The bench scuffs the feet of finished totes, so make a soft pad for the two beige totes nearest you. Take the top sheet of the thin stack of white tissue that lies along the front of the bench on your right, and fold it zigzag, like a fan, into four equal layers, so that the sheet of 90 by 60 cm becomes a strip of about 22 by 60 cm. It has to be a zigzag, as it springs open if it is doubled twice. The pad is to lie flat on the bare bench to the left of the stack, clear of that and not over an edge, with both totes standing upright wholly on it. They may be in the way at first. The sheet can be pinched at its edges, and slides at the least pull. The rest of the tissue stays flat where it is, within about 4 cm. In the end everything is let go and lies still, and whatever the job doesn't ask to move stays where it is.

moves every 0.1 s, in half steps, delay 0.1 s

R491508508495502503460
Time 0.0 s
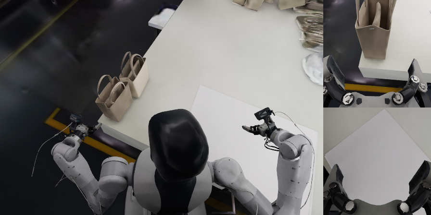C561 R609727358468559574591497542127e614724243 L388753375534528590594498466126e413770265

R484514515492506505460
R464528530483508511460
R454538539476510515460
R439550549471512518460
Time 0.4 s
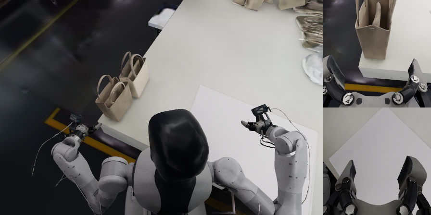C561 R606730361469562572593504537083e616722245 L388753375534528590594498466126e413770265

R433554555468516520473
R428556555466514522488
R428556555468514520500
R431554556468516520500
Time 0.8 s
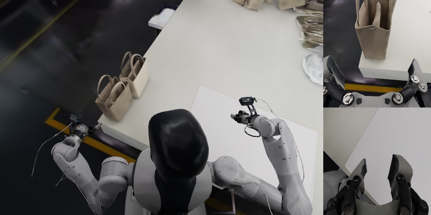C561 R591742374466573559594527520042e626716262 L388753375534528590594498466126e413770265

R431554556466516522500
R434554556466516522500
R437554557466516522500
R439556553467516523500
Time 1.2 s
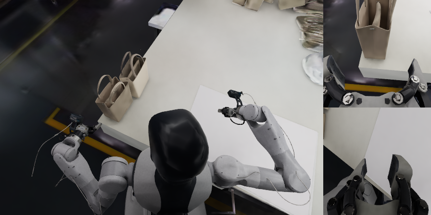C561 R577753386461580545590544499042e632717285 L388753375534528590594498466126e413770265

R441558549467518523500
R447560543466518522500
R450558541466518522500
R451566543470514509500
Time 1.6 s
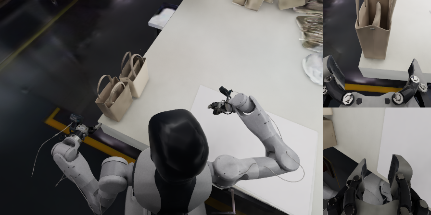C561 R565763395452582531579556476042e630722306 L388753375534528590594498466126e413770265

R450576544473510496500
R443590541480502480500
R445602540481496467500
R447606529482494464500
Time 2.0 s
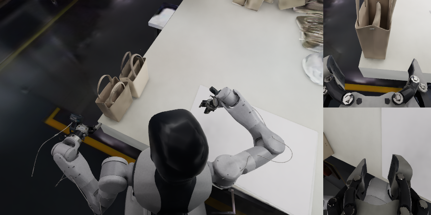C561 R555780404461590519582544462042e622726325 L388753375534528590594498466126e413770265

R456604524482496461500
R479596518484496460500
R490586521488496463500
R489570516489498471500
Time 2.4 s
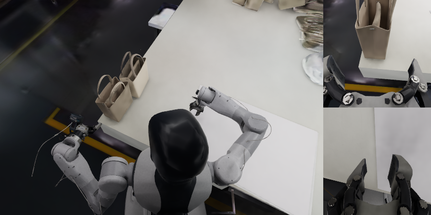C561 R545801408483598506591518462042e606719346 L388753375534528590594498466126e413770265

R489556512492498477500
R495540510496500483500
R498530508497500488500
R502514506497500492500
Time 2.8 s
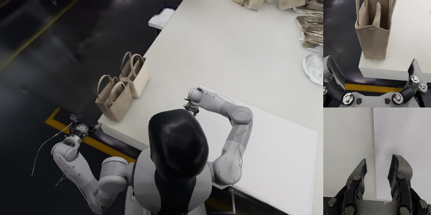C561 R543811410498600501593503462042e593717355 L388753375534528590594498466126e413770265

R502506499e487492506
hold
R505500504
R499500503
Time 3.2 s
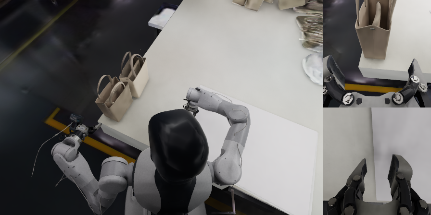C561 R543813410500600500593500462042e590716356 L388753375534528590594498466126e413770265

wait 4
R502504499
R502508499
R502510499
R503510498e490486504
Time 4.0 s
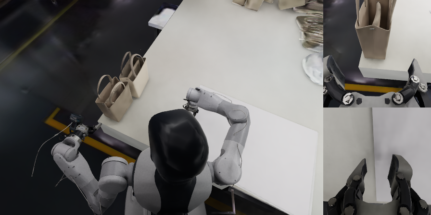C561 R543813411500600500593500462042e590716357 L388753375534528590594498466126e413770265

R502510496e489480505
R508508502
R504508500
R502506499
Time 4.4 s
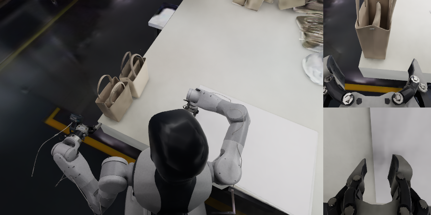C561 R543815410500600500593500462042e588714357 L388753375534528590594498466126e413770265

R501510497e486484504
R501512497e483480506
R509504504
R507504503
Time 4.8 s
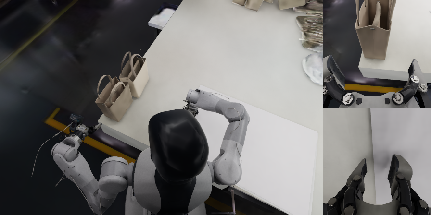C561 R543817410500600500593500462042e586712358 L388753375534528590594498466126e413770265

R501506502
R499508498e486486504
R501510497e482482505
R500500500500500500500
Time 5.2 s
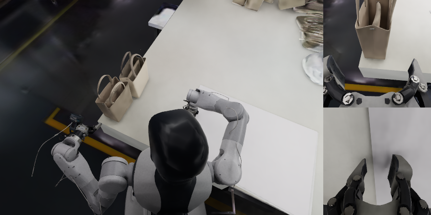C561 R543817411500600500592500462042e585711358 L388753375534528590594498466126e413770265

hold
R500500500
hold
R501500497500500500460
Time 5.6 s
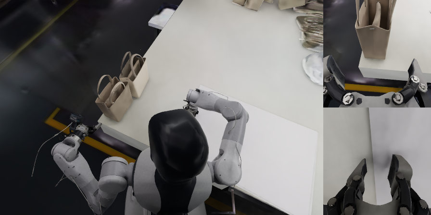C561 R543817411500600500592500461042e583710359 L388753375534528590594498466126e413770265

R501500497500500500460
R498502497500498500473
R499500498500500500493
R502500499500500500493
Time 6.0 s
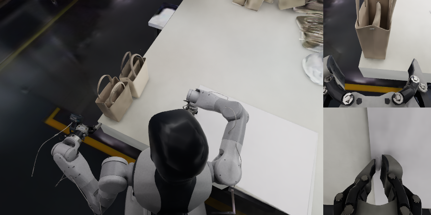C561 R543817411499600500592501462008e584710359 L388753375534528590594498466126e413770265

R502500499500500500493
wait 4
R493484504502500503493
R487468509504498507493
R475442516509498513493
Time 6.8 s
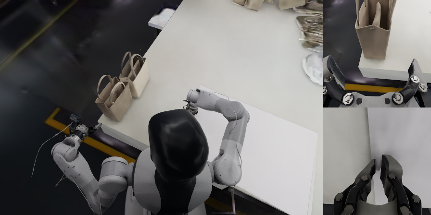C561 R543816411498600501592502462008e585708358 L388753375534528590594498466126e413770265

R467426519512498519493
R464416521513498520493e517446482
R461414520513498520493e513444482
R470414524515496516493
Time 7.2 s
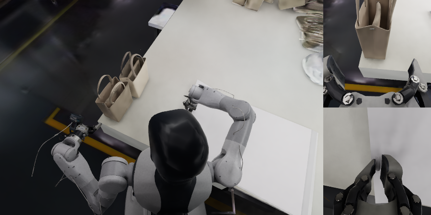C561 R536803414486599507592515463008e589702355 L388753375534528590594498466126e413770265

R468416520514496517493
R460406523514500522493
R455396522514500526493
R455390526516500528493
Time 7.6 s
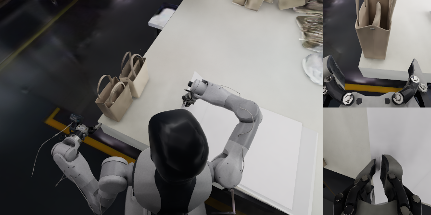C561 R529783419471594518588533467008e593694351 L388753375534528590594498466126e413770265

R452388526516502528493
R452388526516502528493
R452388526516500528493
R455388526516500528493
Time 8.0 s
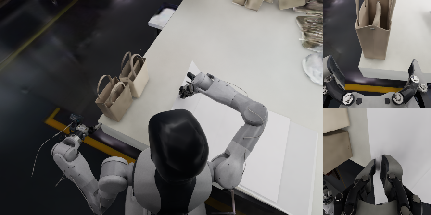C561 R519761424453584527579553471008e598691347 L388753375534528590594498466126e413770265

R455386526516500528493
R456386528515500531493
R456386528515500531493
R457388530514500529493
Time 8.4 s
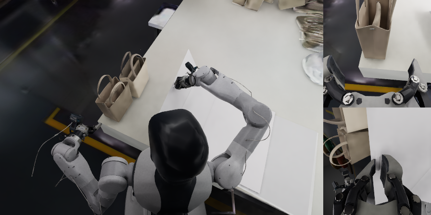C561 R509739428437569535566572478008e599689345 L388753375534528590594498466126e413770265

R456386528516498528493
R455386526516498528493
R454388525514498529493
R454390525514498529493
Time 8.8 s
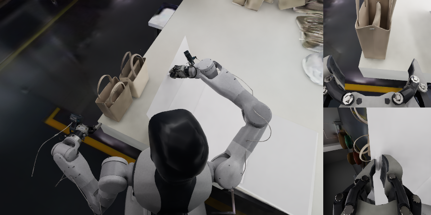C561 R500715434424551541550586487008e597688346 L388753375534528590594498466126e413770265

R454392525514498529493
R455392526514498529493e471510521
R455392526514498529493e466510524
R455392526512498530493
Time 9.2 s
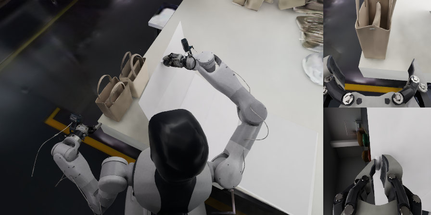C561 R491692439415529543531595497008e592688349 L388753375534528590594498466126e413770265

R456390524512498530493
R457390525514498529493
R457392525514496529493
R460402523513498527493
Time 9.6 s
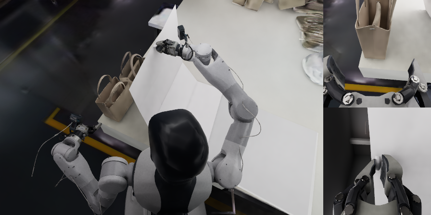C561 R482669444410506543510599507008e582688353 L388753375534528590594498466126e413770265

R465410523511498524493
R471426518508498521493
R477438517506500517493
R484458512503500512493
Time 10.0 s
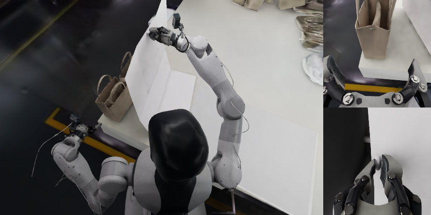C561 R475652447410488542494599515008e569687356 L388753375534528590594498466126e413770265

R488470508504500510493
R496486505
R498496501
R498500501
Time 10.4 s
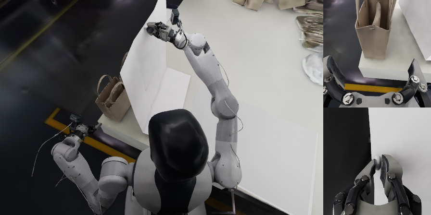C561 R473647449411483542489598517008e562687356 L388753375534528590594498466126e413770265

hold
hold
hold
hold
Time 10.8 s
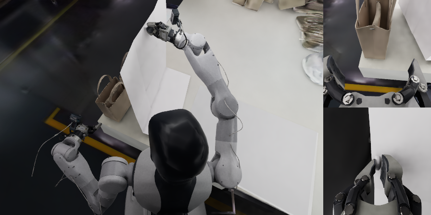C561 R473647449411483542489598517008e563687356 L388753375534528590594498466126e413770265

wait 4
R516500492499500498493
R533502484498500497493
R558500475497502495493
R567500464497502492493
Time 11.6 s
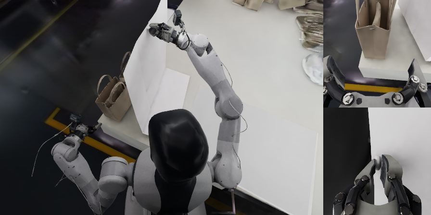C561 R478648447411484542490598515008e569687356 L388753375534528590594498466126e413770265

R572500461496502490493
R571504459496502490493
R572506461497502492493
R573506463496502490493
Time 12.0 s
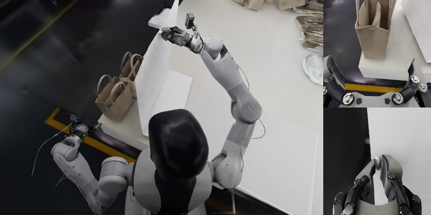C561 R492648439410491544496599513008e587686350 L388753375534528590594498466126e413770265

R573508463496502490493
R573508463498502489493
R572514464496502490493
R572516464496504490493
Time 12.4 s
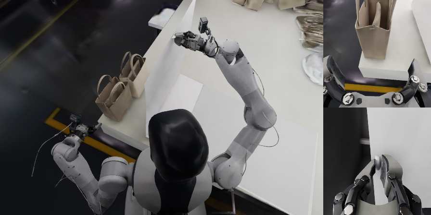C561 R508650432411498545502600509008e600686343 L388753375534528590594498466126e413770265

R570526465496502490493
R567532464497502492493e553528464
R562546470497502492493e550536466
R556550469
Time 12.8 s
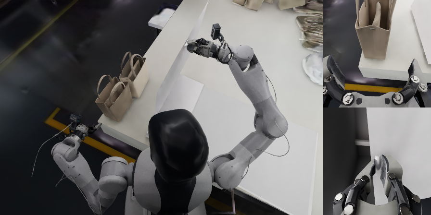C561 R522656425411504546508599507008e611690335 L388753375534528590594498466126e413770265

R550562475497500495493
R545570478496500493493
R538576481498500497493
R533578484501498502493
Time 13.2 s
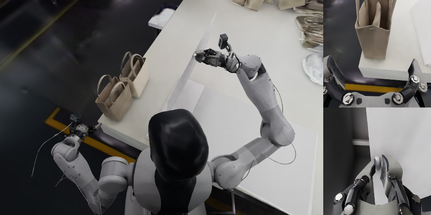C561 R532667420412507546511599506008e620698327 L388753375534528590594498466126e413770265

R526584488500498504493
R521588492500498504493
R515592493500498504493
R512592492502498506493
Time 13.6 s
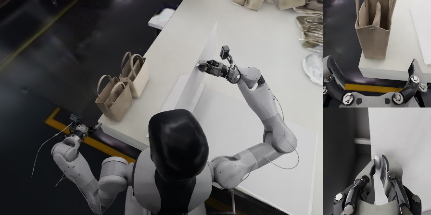C561 R537683418411503545507599509008e625706321 L388753375534528590594498466126e413770265

R506584494502498506493
R503578498500498504493
R501558497500498504493
R502544499
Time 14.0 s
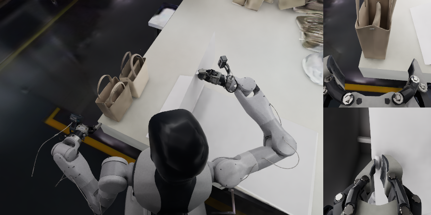C561 R538697417410497544502599511008e627712318 L388753375534528590594498466126e413770265

R499524498
R499510498
hold
hold
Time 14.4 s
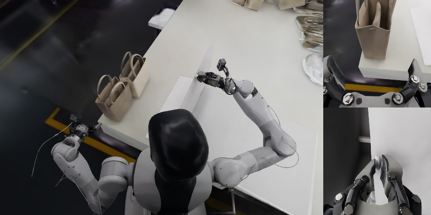C561 R538701417410496543501599511008e627713318 L388753375534528590594498466126e413770265

hold
hold
hold
hold
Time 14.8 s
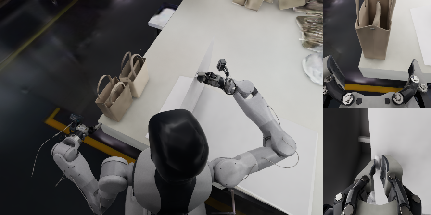C561 R538701417410497543501599511008e627713318 L388753375534528590594498466126e413770265

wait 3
R487504509502500503493
R471508514
R447520524500496507493
R433522533502496511493 Le489490483
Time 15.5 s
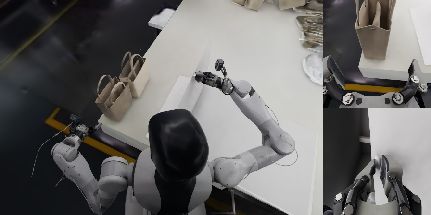C561 R534702419410494543499599513008e626713321 L388753375534528590594498466126e413770265

R425530536501496509493 Le487486480
R427530535504496510493 L502504499
R428530536504496510493
R427532537501498509493
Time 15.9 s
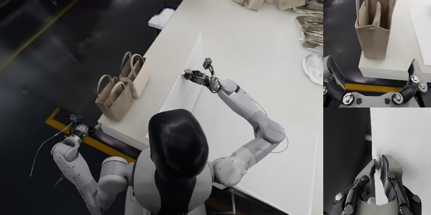C561 R520706425409486540492598516008e618713333 L387753375534528590594498466126e411768263

R427532537501498509493 Le485486481
R428532536500498507493 Le482482476
R431534537500498507493 L501504497
R431532537502498506493
